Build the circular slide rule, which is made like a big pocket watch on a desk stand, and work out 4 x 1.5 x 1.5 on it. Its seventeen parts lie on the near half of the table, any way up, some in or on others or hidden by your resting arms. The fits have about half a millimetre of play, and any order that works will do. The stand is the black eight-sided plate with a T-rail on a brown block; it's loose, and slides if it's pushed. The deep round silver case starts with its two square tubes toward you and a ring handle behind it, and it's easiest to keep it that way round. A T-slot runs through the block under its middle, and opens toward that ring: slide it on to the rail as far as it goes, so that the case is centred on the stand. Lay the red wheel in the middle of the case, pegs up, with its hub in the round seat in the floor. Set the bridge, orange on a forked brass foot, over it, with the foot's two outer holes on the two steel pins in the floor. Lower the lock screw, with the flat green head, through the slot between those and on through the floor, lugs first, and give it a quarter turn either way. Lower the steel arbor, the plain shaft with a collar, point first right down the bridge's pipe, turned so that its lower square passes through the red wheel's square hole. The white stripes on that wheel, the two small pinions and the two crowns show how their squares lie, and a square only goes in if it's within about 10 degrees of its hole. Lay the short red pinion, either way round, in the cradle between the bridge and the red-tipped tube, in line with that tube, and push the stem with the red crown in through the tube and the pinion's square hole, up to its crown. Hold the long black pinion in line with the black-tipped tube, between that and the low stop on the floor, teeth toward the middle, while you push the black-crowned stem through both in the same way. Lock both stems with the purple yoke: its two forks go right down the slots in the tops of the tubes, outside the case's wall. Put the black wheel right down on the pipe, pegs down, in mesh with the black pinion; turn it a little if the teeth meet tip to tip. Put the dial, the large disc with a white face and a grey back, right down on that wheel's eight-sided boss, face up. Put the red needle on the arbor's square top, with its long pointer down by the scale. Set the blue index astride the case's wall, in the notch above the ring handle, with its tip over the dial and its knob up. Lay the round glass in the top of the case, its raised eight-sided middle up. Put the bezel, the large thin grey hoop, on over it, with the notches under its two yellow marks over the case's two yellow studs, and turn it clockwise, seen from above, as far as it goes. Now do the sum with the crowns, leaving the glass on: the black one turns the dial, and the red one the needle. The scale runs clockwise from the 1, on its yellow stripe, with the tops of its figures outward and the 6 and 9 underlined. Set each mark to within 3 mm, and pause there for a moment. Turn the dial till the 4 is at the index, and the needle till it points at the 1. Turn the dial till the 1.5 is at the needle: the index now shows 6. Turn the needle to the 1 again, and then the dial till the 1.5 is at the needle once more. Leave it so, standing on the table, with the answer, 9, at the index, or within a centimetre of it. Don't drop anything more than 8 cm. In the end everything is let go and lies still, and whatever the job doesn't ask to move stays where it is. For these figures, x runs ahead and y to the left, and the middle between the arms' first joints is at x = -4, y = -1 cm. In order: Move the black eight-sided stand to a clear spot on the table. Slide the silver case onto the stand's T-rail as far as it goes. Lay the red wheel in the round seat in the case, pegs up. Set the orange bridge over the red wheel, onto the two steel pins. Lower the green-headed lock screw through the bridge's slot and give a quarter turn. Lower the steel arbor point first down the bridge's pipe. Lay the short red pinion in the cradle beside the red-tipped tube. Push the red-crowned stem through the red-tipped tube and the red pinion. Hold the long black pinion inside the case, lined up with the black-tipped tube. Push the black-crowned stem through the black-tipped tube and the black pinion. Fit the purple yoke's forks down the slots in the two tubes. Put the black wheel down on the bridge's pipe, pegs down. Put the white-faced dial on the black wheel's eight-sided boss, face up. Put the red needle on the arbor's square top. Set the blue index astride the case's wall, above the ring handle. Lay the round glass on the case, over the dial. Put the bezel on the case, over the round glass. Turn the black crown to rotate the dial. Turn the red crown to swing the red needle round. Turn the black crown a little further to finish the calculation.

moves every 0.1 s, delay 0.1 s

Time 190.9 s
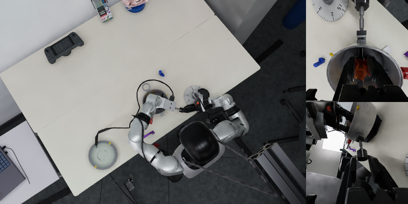C579 R533844308406529482519588545024e601826287 L506845316526596505472513405025e478791271

R493499500
R493499500
R492499501
R490500502
